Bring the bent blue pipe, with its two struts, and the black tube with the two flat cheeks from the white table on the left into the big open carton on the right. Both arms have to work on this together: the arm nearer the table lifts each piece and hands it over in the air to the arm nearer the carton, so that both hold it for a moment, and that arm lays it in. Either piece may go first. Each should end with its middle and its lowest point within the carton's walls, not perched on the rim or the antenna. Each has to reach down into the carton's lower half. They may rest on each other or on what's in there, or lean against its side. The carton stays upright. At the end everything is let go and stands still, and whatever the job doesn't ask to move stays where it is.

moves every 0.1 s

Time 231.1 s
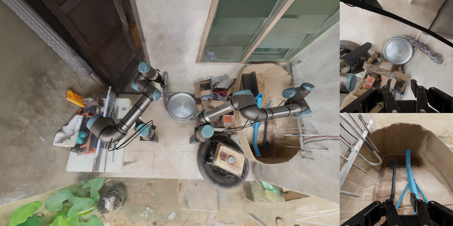C572 R755773335498591459400499503041 L488734399539591517461500592050

R499498502
R499499501
R499499501
hold
hold
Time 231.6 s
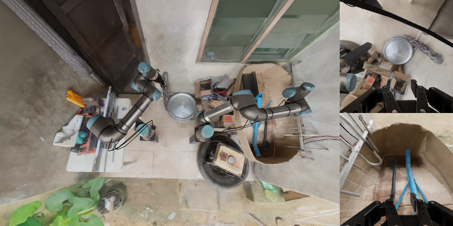C572 R755773335498591459400499503041 L488734399539591517461500592050

hold
hold
hold
hold
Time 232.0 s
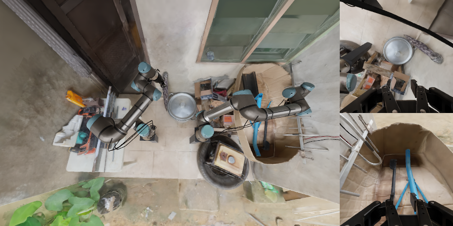C572 R755773335498591459400499503041 L488734399539591517461500592050

hold
hold
hold
hold
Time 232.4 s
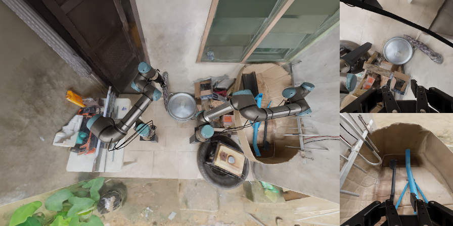C572 R755773335498591459400499503041 L488734399539591517461500592050

hold
hold
hold
hold
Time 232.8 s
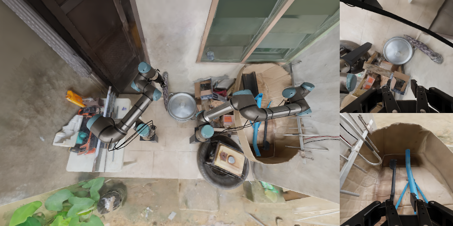C572 R755773335498591459400499503041 L488734399539590517461500592050

done
